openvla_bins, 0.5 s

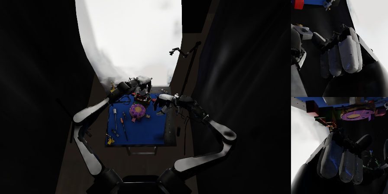R 72 96 1166, -85 51 -13, 47 64 -61, 20, tips 47 97 65, 49 51 71, 27 75 4, 40 74 -11, 54 71 -26. L 12 -25 1213, 67 66 34, 51 -74 44, 21, tips 30 -98 70, 28 -53 73, 13 -73 13, 26 -76 -3, 41 -77 -15. Camera 1206, 0 -53 -85

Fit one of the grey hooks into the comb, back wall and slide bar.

129 127 129 152 120 123 69 128 128 128 128 128 128 128 128 128 128 128 128 128 128 128 106 122 147 132 67 145 0 128 128 128 128 128 128 128 128 128 128 128 128 128 128 128
